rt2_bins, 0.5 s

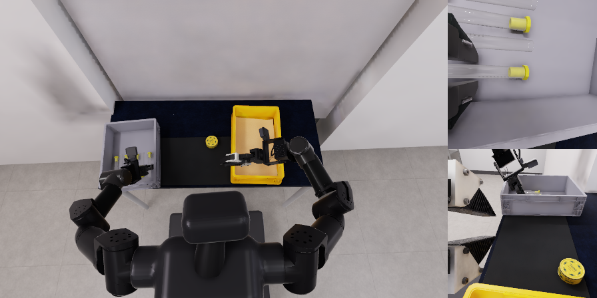R 443 -45 226, 7 78 -62, 8 -62 -78, 35. L 500 384 25, 51 -7 -86, 10 -99 14, 25. Camera 21 -29 1385, 39 -1 -92, -1 -100 1

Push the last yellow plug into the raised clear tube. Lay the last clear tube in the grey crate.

0 128 128 128 128 128 128 142 128 127 132 128 128 128 177
